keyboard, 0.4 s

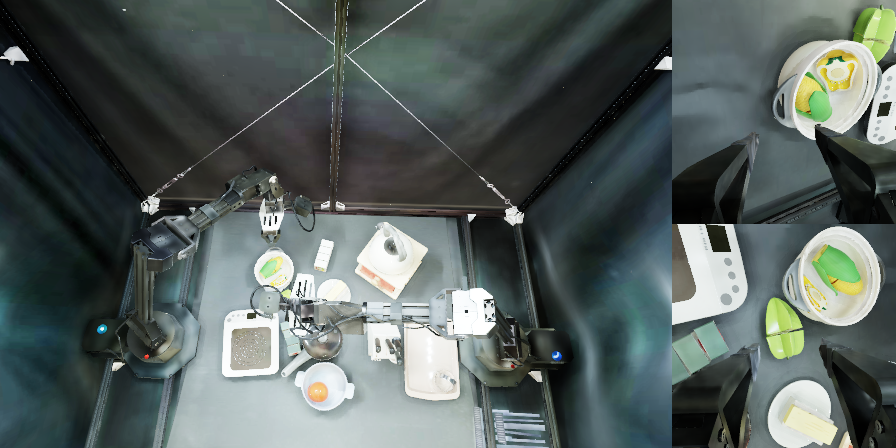R -93 1112 298, -41 83 36, 13 -34 93, 46. L -159 1128 484, 1 92 -38, 6 -38 -92, 43. Camera 1225, 2 90 43, 100 -2 0

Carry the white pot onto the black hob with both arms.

R> a15 f22 w11 i1 q3 l1 x1 L> a1 f5 s1
